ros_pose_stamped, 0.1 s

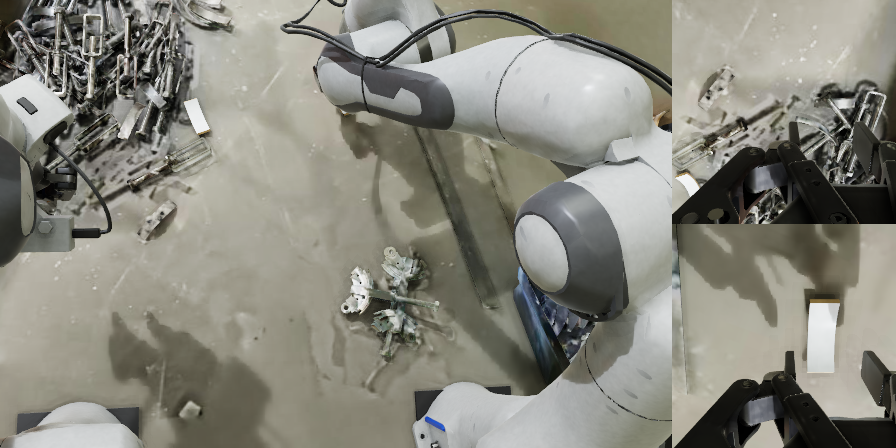R 584 -115 43, -2 -1 -100, -37 93 0, 51. L 335 337 202, 0 0 -100, 0 100 0, 44. Camera 111 122 1046, 21 -20 -96, -5 -98 20
right_pose: {position: {x: 0.5838, y: -0.1154, z: 0.0435}, orientation: {x: 0.189, y: -0.982, z: 0.001, w: 0.009}}
right_gripper: {position: 0.0511}
left_pose: {position: {x: 0.3345, y: 0.3373, z: 0.2022}, orientation: {x: 0.001, y: 1.000, z: 0.000, w: 0.002}}
left_gripper: {position: 0.0437}

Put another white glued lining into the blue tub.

right_pose: {position: {x: 0.5904, y: -0.1140, z: 0.0171}, orientation: {x: 0.189, y: -0.982, z: 0.000, w: 0.000}}
right_gripper: {position: 0.0512}
left_pose: {position: {x: 0.3344, y: 0.3373, z: 0.2022}, orientation: {x: 0.000, y: 1.000, z: 0.000, w: 0.001}}
left_gripper: {position: 0.0431}
